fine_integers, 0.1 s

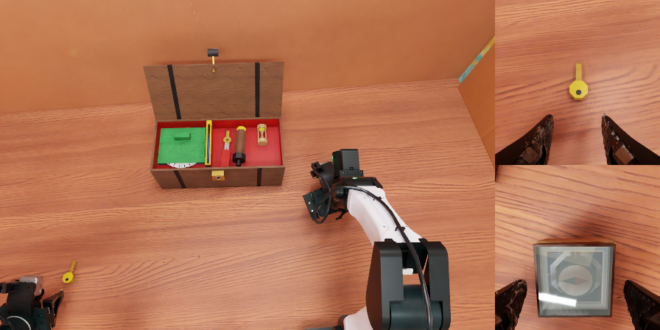R 344 -264 45, 25 7 -97, 27 -96 0, 84. L 163 442 66, 64 -11 -76, -17 -99 0, 48. Camera 62 -36 909, 43 -3 -90, -9 -100 -1
34378,-26420,4526,-30528,-4138,-4023,8421,16326,44156,6594,28813,-2476,10624,4796

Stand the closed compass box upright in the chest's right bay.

34646,-26305,4741,-30412,-4217,-4141,8444,16346,44137,6602,28785,-2465,10646,4828
